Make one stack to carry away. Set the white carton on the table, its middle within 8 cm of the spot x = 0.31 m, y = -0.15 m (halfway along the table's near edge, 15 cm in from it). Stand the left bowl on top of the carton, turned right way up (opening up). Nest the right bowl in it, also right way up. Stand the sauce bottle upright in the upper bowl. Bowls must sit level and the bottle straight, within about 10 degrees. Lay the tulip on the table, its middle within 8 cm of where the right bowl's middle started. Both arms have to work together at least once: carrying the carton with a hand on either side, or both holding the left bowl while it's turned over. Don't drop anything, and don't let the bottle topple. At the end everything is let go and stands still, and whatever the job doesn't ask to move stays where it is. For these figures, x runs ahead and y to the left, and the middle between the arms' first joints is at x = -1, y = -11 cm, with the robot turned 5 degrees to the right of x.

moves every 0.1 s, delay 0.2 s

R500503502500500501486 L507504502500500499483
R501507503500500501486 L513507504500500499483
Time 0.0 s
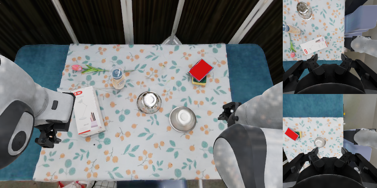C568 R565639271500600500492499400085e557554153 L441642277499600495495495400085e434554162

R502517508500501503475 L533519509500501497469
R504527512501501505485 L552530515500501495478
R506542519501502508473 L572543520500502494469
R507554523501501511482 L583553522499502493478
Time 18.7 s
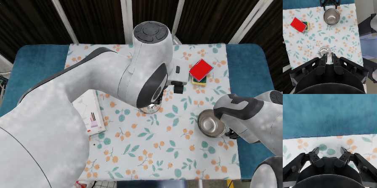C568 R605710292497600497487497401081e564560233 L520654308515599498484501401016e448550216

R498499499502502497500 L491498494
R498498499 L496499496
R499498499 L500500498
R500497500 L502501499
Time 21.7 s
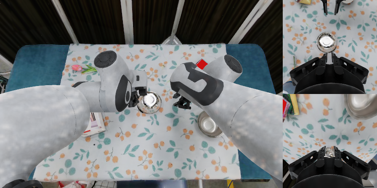C568 R540694319466594499503500400029e552558230 L498692318526597499504498400016e449557235

R483510515500497506500 L500506506502498498500
R489507511500498505500 L501503505
R492504509500498505500 L502502504
R493504507500498504500 L502501504
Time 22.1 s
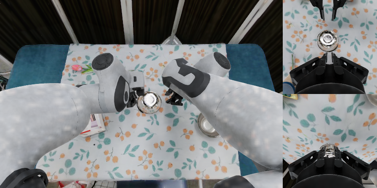C568 R535696322464593498505500400030e550561234 L497694319527596500505498400016e449558237

R493504507500498504500 L502501504
R494504506499498504500 L502502503
R495504506499498503500 L501502502
R497504505
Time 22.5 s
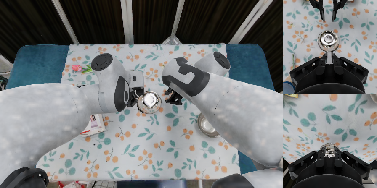C568 R534696323462593497506500400030e550562235 L497694320528596501506500400016e449559238

R499503504
R499501501
hold
R500498499
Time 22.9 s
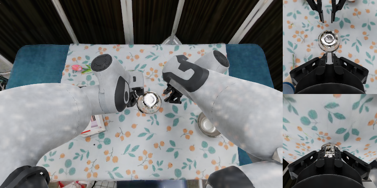C568 R533698324461592496507499400030e550563237 L497695320528596502506500400016e449559238

R500498499
R500498499
R500498498
R500498498
R500498498
R500498498
R500498498
R498506498 L498507501
R496512498501501500500 L497514502
R495517498 L495519503
R496521498 L495521504499499501500
R499521501 L495518504
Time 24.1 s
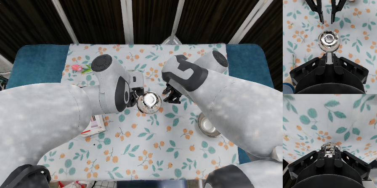C568 R531698324460591496507499400030e550564237 L497696320528596502506500400016e449560239

R501521502 L496515505
R502519503502501498500 L497513505
R502518504502501498500 L498512505
R502518505502500498500 L499512504
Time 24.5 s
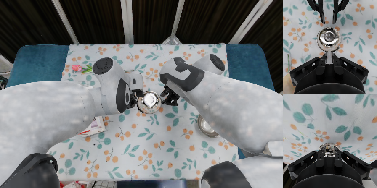C568 R530702323459591496506498400030e549565239 L497701320527596501507499400016e450562242

R501518505503500498500 L499511504
R502515506503500498500 L499508503
R502512506503500498500 L500505503
R503510506502501498500 L500503503
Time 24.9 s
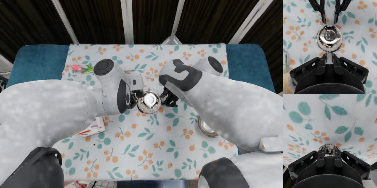C568 R530705322459591496507498400030e549566240 L496704321527596501507499400016e451563244

R503508507502501498500 L500502502
R503508507502501498500 L500502502
R503508507502501498500 L499502502
R502508506 L499502501
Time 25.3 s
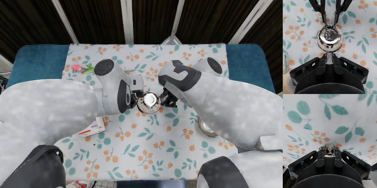C568 R530705322460591496506499400030e549566241 L497704321527596501507499400016e451563244

R501506504
R501504503
R500501502
hold
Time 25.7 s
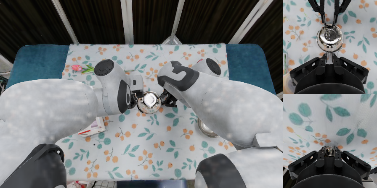C568 R530707323461592498506500400030e548567242 L496705321527596501507499400016e451564245

hold
hold
hold
R500499498
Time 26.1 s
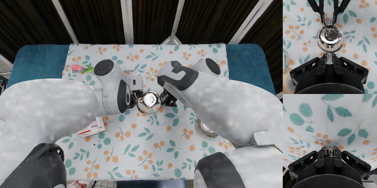C568 R530707324461592498506500400030e548568242 L496705322527596501507499400016e451564245

R500499498
R500499498
R500499498
R500499498
R498499498 L505499500
R495499498 L509499501
R492499498 L511500501
R489499498 L512500501
R491499498 L509501501
R490499498 L509501500
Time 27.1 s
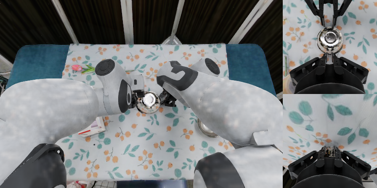C568 R530707324461592498506500400030e548568242 L498704322528596501506500400016e451564245

R490499498 L509501500
R490499497 L509501500
R489498497 L509499500
R489498497500500502500 L509498500
R489498497 L510496500
R489497497499500504500 L510494499
R490497497499500504500 L511492499
R490497497499499505500 L512490499
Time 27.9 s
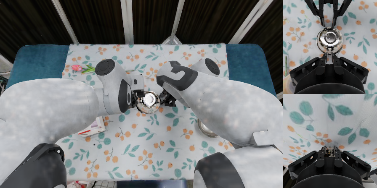C568 R529707324461592498506501400030e548568242 L498704322528596501506500400016e451564245

R491496497499499506500 L513488498
R491496496498499506500 L513486497
R490495496498499507500 L514485496
R489495495498499507500 L513484495
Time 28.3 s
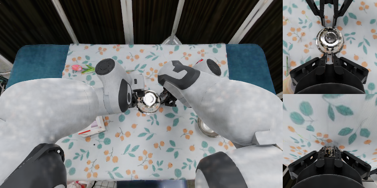C568 R530707325459591500505502400030e549568242 L498704323528596502507500400016e451564245

R489495495497499508500 L513482495
R488495495497498509500 L514481494
R488495495497498509500 L514481493
R487495496497498509500 L515481492
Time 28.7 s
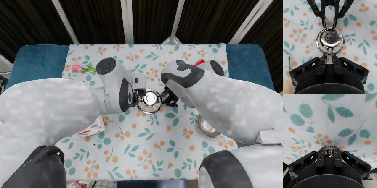C568 R531707324456590500505502400030e551568242 L499702323528596503507501400016e451563244

R487494497497498509500 L515481491
R487494498497498510500 L515481491
R487495499498498510500 L516482491
R487495500498499510500 L516483491
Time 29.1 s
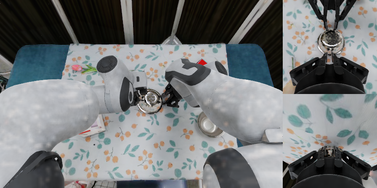C568 R531707323452588499505501400030e552568243 L501699323528596503507501400016e451562242

R486495501498499509500 L515486490
R486495501498498509500 L515486491497500502500
R486495501498498509500 L515487491497500502500
R486496501497498509500 L514487492
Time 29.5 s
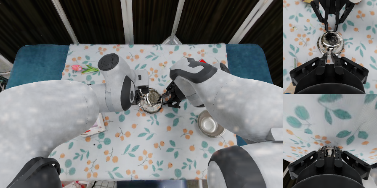C568 R532707323448585499504502400030e554568243 L502696323528596503507501400016e451561241

R485496501497498508500 L513489492
R485496501498497507500 L511491492
R484496501498497506500 L509493492
R484496501498497505500 L508495492
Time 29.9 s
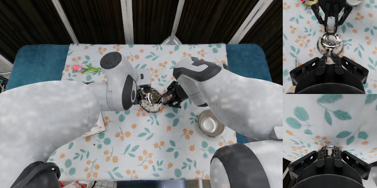C568 R533706323445584499504501400030e555568244 L504694323528596503507501400016e452560240

R484496500498498505500 L508495492
R484496500498498505500 L508495492
R485496500498498505500 L509495492
R485496500498498505500 L509495492
R485496500498498505500 L509495492
R485496500498498505500 L509495492
R485496500498498505500 L509495491
R485496500498498505500 L509495492
R485496500498498505500 L509495491
R485496500498498507500 L511492492
R486496500498498509500 L514489492
R487496500498498511500 L517487492
R487496500497497511500 L520485492
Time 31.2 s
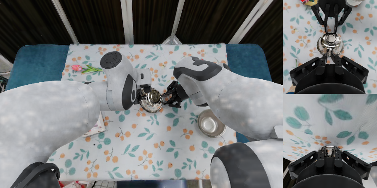C568 R532706324444583499504502400030e556569244 L504694323527596503507501400016e452560239

R487496500497497512500 L522485492
R487496500497497512500 L522485493498500502500
R486496500498497513500 L523487493498500502500
R486496500498497513500 L523488492498500503500
